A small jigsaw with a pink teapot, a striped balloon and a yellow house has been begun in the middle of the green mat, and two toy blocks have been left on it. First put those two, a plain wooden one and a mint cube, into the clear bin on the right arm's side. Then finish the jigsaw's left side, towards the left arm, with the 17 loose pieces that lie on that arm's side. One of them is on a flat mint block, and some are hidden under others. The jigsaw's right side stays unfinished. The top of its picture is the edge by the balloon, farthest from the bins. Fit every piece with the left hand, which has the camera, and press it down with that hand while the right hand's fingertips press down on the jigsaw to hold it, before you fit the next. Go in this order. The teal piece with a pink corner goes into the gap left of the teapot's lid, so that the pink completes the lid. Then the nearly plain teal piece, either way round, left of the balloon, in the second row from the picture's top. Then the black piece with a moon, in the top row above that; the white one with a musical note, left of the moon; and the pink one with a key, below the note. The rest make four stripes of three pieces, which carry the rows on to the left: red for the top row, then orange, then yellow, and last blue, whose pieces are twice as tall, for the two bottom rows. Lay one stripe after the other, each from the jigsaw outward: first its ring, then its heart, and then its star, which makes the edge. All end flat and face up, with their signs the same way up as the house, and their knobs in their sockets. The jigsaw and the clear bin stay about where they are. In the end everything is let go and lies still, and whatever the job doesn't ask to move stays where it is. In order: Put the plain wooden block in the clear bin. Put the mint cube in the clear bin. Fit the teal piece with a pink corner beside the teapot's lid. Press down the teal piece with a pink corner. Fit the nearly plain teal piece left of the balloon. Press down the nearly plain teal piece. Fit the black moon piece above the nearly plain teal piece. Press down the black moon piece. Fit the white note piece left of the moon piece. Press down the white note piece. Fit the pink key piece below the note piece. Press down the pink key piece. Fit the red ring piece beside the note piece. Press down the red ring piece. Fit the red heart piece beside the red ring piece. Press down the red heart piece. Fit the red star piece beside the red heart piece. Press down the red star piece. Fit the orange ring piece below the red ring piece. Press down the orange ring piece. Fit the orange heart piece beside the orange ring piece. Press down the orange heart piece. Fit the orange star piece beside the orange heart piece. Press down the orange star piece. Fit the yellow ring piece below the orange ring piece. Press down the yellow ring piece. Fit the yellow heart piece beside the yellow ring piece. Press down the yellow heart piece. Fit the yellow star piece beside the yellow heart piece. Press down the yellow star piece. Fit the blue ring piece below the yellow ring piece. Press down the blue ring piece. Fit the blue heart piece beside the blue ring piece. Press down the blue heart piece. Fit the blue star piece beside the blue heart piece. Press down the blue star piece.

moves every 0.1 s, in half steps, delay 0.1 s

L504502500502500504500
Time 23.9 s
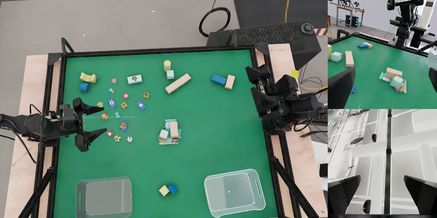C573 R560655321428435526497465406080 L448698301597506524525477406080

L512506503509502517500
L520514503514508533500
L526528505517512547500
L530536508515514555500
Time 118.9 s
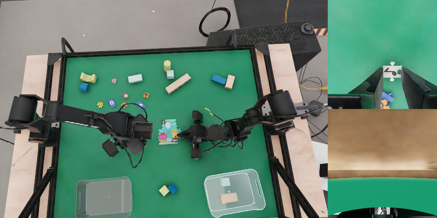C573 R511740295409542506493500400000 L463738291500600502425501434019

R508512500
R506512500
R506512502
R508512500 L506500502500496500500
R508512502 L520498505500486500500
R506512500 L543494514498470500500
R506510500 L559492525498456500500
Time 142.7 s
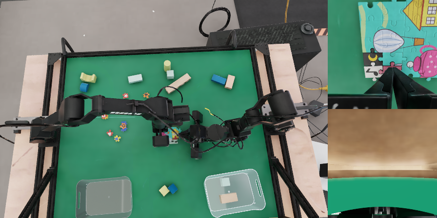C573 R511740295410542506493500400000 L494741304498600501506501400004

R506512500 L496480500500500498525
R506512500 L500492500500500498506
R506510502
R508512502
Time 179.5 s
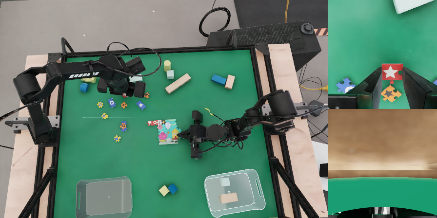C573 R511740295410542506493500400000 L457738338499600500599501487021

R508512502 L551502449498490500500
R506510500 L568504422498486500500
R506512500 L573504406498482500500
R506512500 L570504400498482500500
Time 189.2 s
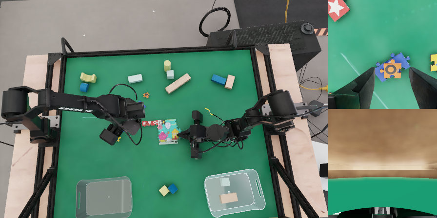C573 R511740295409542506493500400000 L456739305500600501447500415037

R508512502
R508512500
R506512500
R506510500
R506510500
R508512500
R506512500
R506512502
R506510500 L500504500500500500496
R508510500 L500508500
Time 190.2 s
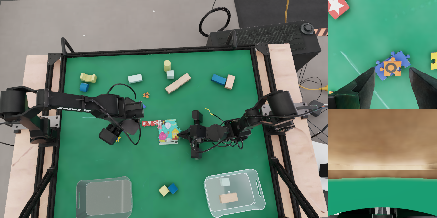C573 R511740295409542506493500400000 L456739305500600501447501415036

R506512500 L500510502
R506510500 L498510502
R506510500 L498512502500498502500
R508512500 L500510502
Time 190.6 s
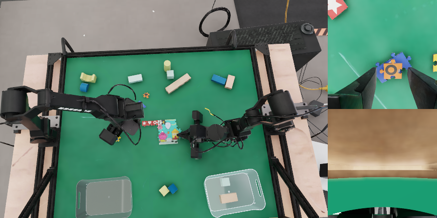C573 R511740295409542506493500400000 L456740305500600501447501415033

R506510500 L500506502
R506512502
R506512500
R506510500
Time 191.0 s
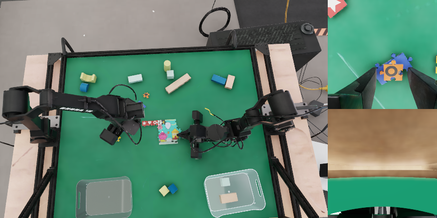C573 R511740295410542506493500400000 L456741305500600501448501415033

R508512500
R506512500
R506512500
R506510500
R506510500 L500500500500500500485
R508512502 L500500498500500500485
R508512500 L500502500500498500490
R508512500
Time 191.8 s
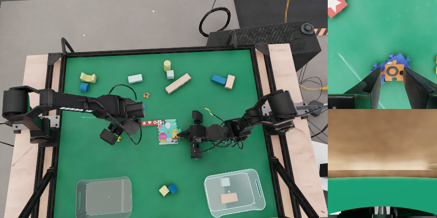C573 R511740295410542506493500400000 L456741305500600501448501415023

R506510500
R506510500
R508512502 L500486500500484500506
R506512502 L500472500500468500500
R506512500 L500478500498436500500
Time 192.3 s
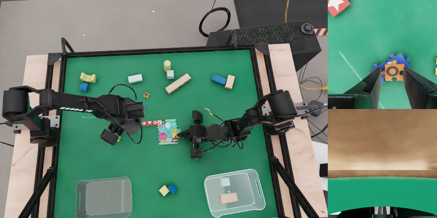C573 R511740295409542506493500400000 L456740305500600501454501411023

R506510500 L500490500498412500500
R508512500 L500498498496400500500
R508512500 L502498500498400500500
R506512500 L502498500498402500500
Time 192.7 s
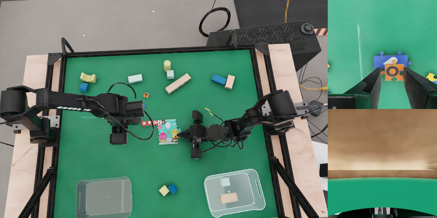C573 R511740295409542506493500400000 L456738305499600501512501401023

R506510502 L502500500498402500500
R508512500 L500500498496400500500
R508514500 L500498500498400500500
R506510500 L500500500498438500500
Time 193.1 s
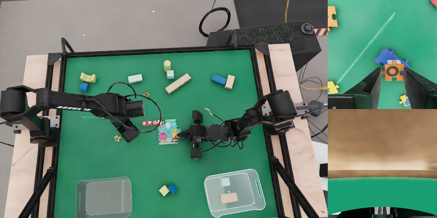C573 R511740295409542506493500400000 L456738305499600500572501430023

R506510502 L502498500500480498500
R506512500
R506512500
R508512500
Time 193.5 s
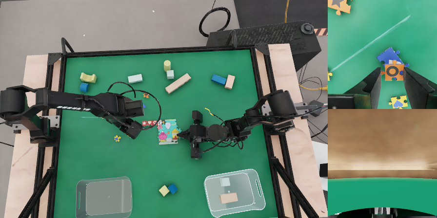C573 R511740295409542506493500400000 L456738305500600500583500444023

R508512500
R506512500
R506512500
R506512500 L508498498500496500500
R508512500 L528498500500486502500
R506510502 L558494501498470500500
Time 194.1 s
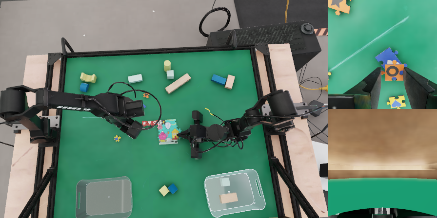C573 R511740295409542506493500400000 L457738305500600500584500446023

R506512500 L582492500498458500500
R506512502 L594494497498450500500
R508510500 L599500493498446500500
R506510500 L593506491498448500500
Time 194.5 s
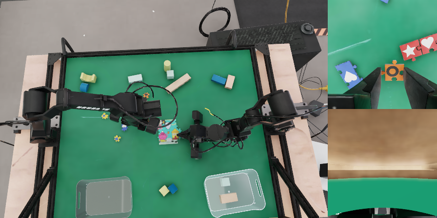C573 R511740295409542506493500400000 L473737305500600500596500473023

R506512502 L581508490498452500500
R506512502 L558510493498462502500
R508512500 L536506496498476502500
R506510500 L514502499500490500500
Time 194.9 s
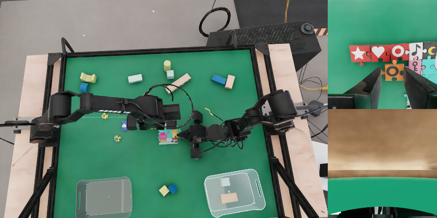C573 R511740295410542506493500400000 L488739303500600499600500503023

R506512502
R506510500
R508512500
R508512500
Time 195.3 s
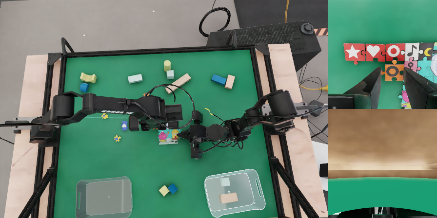C573 R511740295409542506493500400000 L489739303500600499600501505023

R506512502
R506512502
R506512502
R508512500
R508512500 L502504500
R506512500 L504506500
R506512502 L502508498
R506512502 L500508498500498502500
R508512500 L500504500
R508512500 L500502500
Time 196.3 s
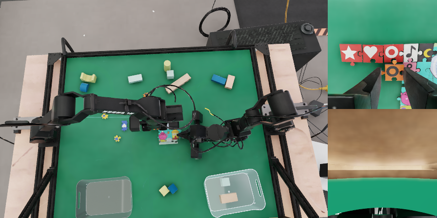C573 R511740295409542506493500400000 L489740303500600499600500506023

R506512500
R506512502
R506510502
R508510500
R508512498
R506512500
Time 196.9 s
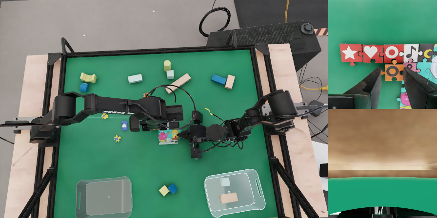C573 R511740295409542506493500400000 L489741303499600499600501506023

R506512502
R508512502
R508512500 L500502498
R506510500 L500500498
R506510500
R506512502
R506510502
R508512502
R506512500
R506512500
R508512502
R508512502
R506512500
R506512500
R506510500
R508510502
R508512500
R508512500
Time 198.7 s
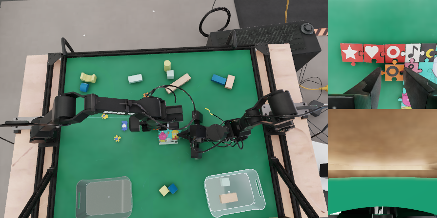C573 R511740295409542506493500400000 L489741303499600499600501506023

R506512500
R506510502 L500502502500498500514
R506510502 L498500502500498500508
R508512502 L498502500
R506512500
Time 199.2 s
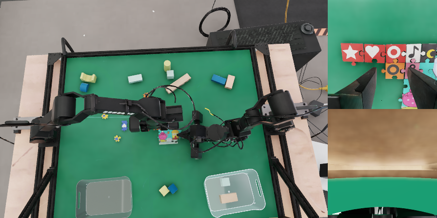C573 R511740295409542506493500400000 L489741303499600499600501507033

R506512500
R506510500
R508512502
R508512502 L502496500
R506512502 L502494500
R506512500 L504496500500500500469
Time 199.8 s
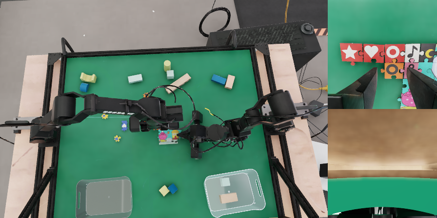C573 R511740295409542506493500400000 L489741303500600499600501507032

R506510500 L506498500500500500469
R508512502 L504502500500500500481
R508512502 L500506498
R506512500 L496510498
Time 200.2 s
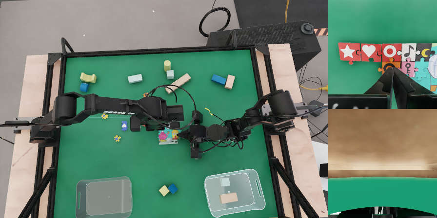C573 R511740295410542506493500400000 L490740303499600499600501507000

R506512500 L496510498
R506510500 L496510502
R508512502 L496512500
R508514502 L496512500
